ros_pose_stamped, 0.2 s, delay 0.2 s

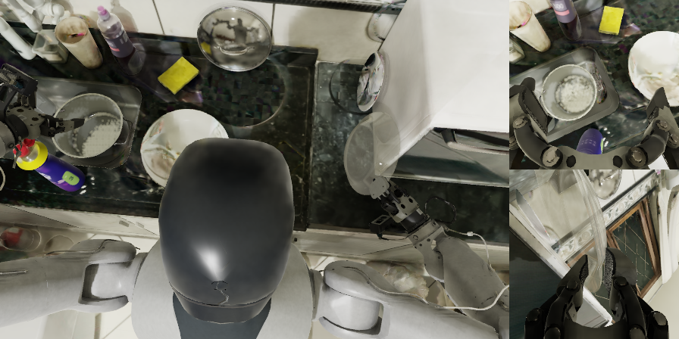R 293 -350 148, 76 64 -9, -55 71 44, 19. L 362 441 267, 75 -30 -59, -40 -92 -4, 120. Camera 18 -44 1008, 30 2 -95, 10 -100 1
right_pose: {position: {x: 0.2926, y: -0.3504, z: 0.1483}, orientation: {x: -0.086, y: 0.732, z: 0.370, w: 0.566}}
right_gripper: {position: 0.0189}
left_pose: {position: {x: 0.3615, y: 0.4412, z: 0.2670}, orientation: {x: 0.870, y: -0.192, z: 0.449, w: 0.075}}
left_gripper: {position: 0.1197}

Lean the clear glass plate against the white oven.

right_pose: {position: {x: 0.2710, y: -0.3668, z: 0.1517}, orientation: {x: -0.088, y: 0.732, z: 0.373, w: 0.563}}
right_gripper: {position: 0.0324}
left_pose: {position: {x: 0.3614, y: 0.4412, z: 0.2668}, orientation: {x: 0.870, y: -0.191, z: 0.448, w: 0.075}}
left_gripper: {position: 0.1199}
